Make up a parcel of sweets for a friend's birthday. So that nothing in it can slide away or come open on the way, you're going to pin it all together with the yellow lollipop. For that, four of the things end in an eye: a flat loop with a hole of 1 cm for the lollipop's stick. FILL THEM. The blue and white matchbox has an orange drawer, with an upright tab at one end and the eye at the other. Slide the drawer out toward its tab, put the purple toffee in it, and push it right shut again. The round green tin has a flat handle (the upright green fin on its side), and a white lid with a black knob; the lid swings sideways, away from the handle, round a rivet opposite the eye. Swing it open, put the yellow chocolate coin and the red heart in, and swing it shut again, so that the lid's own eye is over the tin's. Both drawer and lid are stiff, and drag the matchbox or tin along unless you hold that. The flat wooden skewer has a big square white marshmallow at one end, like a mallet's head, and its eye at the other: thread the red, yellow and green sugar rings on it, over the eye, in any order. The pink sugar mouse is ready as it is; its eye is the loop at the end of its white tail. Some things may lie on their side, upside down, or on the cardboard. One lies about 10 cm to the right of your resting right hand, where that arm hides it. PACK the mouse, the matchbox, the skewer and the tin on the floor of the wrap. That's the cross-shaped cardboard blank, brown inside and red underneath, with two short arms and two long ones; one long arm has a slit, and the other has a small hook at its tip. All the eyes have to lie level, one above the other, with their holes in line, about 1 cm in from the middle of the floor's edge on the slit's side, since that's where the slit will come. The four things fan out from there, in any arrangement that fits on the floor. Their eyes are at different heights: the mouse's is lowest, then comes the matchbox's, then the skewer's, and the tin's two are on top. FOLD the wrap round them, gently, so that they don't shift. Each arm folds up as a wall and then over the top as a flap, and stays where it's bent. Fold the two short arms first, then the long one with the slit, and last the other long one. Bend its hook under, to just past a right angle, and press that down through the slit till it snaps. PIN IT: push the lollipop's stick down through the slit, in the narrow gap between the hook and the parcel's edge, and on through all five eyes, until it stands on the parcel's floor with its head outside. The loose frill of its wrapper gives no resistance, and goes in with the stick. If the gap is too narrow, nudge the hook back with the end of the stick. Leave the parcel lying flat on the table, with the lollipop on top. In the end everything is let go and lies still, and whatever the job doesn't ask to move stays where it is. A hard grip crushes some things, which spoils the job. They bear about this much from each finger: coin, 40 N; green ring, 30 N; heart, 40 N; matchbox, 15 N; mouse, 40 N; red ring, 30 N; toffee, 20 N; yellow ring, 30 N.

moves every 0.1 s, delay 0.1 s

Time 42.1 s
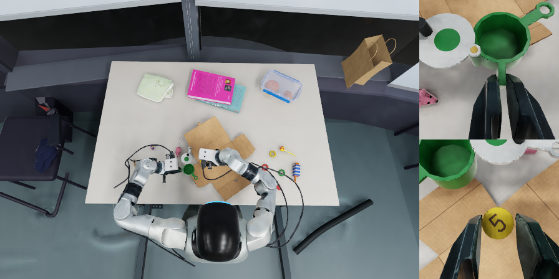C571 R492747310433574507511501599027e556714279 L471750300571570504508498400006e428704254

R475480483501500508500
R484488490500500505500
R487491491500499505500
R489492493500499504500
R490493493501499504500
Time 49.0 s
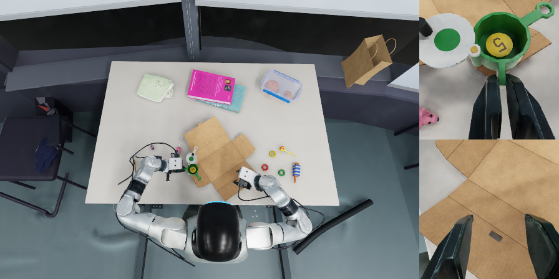C571 R533746292431567528541504591043e586716241 L477750301572569499500498400006e430707257

R545502499502507498500 L519505501499509501495
R545502499502507498500 L519504502499509501495
R545502499502507498500 L519504502499510502495
R546502498501507498500 L520504502499510502495
R546503498501508498500 L512504501499507502495
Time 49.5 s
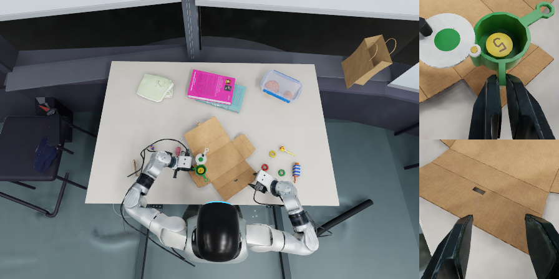C571 R551748290435567535550503586043e588712229 L486751302571569488485497401006e434711264

R546504496501508498500 L505503500500503501495
R546505495500508498500
R532504496500505498500
R532504496499505498500
R534506494499506499500
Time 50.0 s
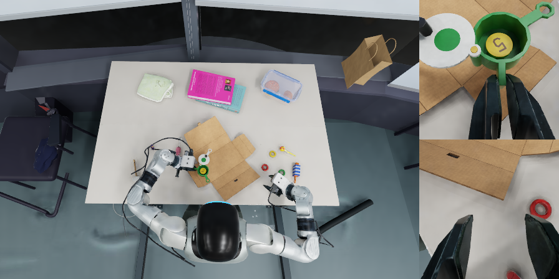C571 R567749288440568543559501581043e587712223 L487752302570570484482496402006e436712266

R539507493498507499500
R532506493498506499500
R526509494498504498500
R520512495499503499500
R517514495498503499500 Le500494502
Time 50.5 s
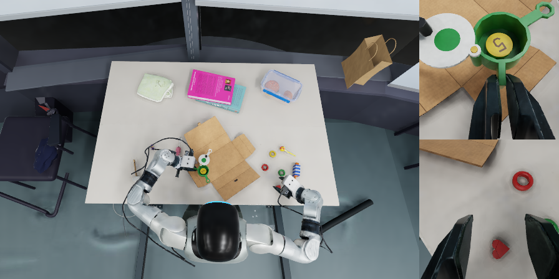C571 R579751287444568547564500577043e587713223 L488752302570570484481497402006e436712266

R514513493497503499500 Le500494502
R512511493497502499500
R510510494
R510509495498501499500
R510509494
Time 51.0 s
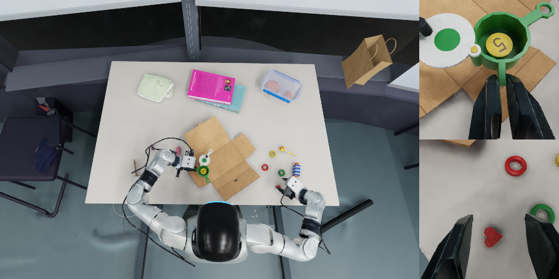C571 R583754287445568548566500575043e586715224 L488752301570570484480497402006e436710267

R510509494498502499500
R507507494
R505505494
R504503495
R503503495
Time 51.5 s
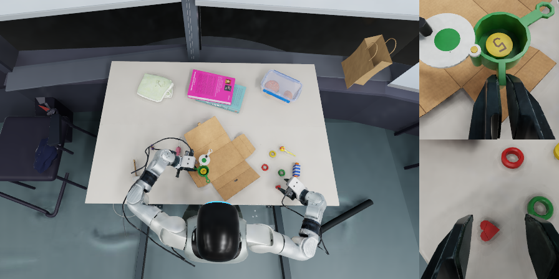C571 R585756286446568549567500574043e586716224 L488752301570570484481497402006e436710267

R503503495
R503503495
R502502496
R502501497
hold
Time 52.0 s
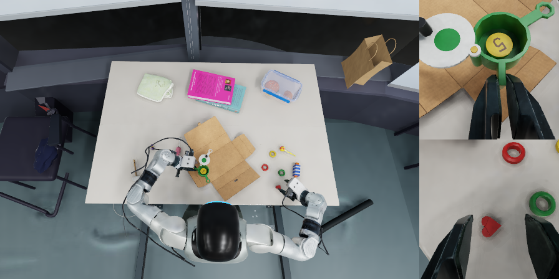C571 R586757285447569549568501573043e586715224 L488752302570570484481497402006e436710267

hold
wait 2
R498504501500506500500
R497509501500513500500
R495513502501516501500
R496512503501515501500
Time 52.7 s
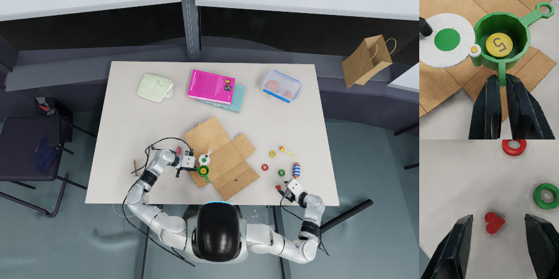C571 R586760284451570551573502568043e585716222 L488752302570570484481497402006e436710267

R497510504501511500500
R498509503501506500500
R498509501
R499510500
R499510500
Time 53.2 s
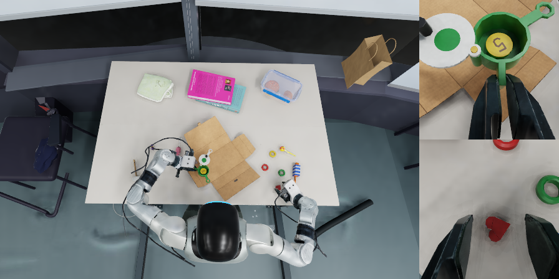C571 R585764285457570558581502559043e583718219 L488752302570570484481497402006e436710267

R499510500
R499509499
R499506500
R499503500
R499502500
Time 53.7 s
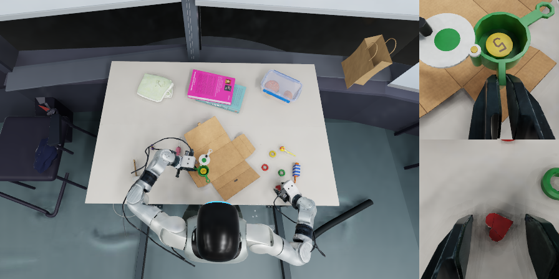C571 R585766285457570557581501559043e583720220 L488752302570570484481497402006e436710267

hold
hold
hold
hold
hold
